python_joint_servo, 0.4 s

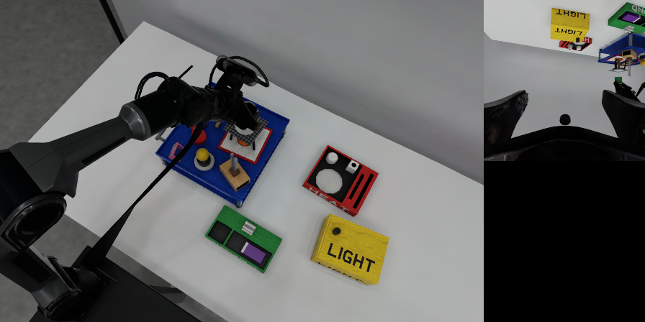R joints -1 0 -30 10 62 -13, 98 -258 322, 88 22 -42, -27 96 -7, 99. L joints -14 109 -85 -3 31 0, 498 186 248, 62 -18 -76, 19 98 -7, 39. Camera 167 1 835, 34 20 -92, 52 -86 0
right.servo_j([-0.016, 0.009, -0.524, 0.171, 1.078, -0.222])
right.gripper.move(0.099)
left.servo_j([-0.239, 1.906, -1.481, -0.055, 0.536, -0.005])
left.gripper.move(0.039)

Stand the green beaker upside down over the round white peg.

left.servo_j([-0.256, 1.845, -1.508, -0.207, 0.609, -0.159])
left.gripper.move(0.000)
